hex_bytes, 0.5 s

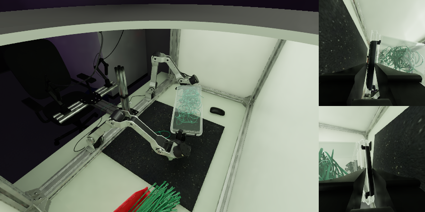R 146 702 568, 52 23 82, -7 97 -23, 16. L 201 667 844, -4 16 -99, -1 -99 -16, 18. Camera 820, 0 64 76, 100 0 0

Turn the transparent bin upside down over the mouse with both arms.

9B58F8A3D72974C778FFF9757197208888F67DCFFF
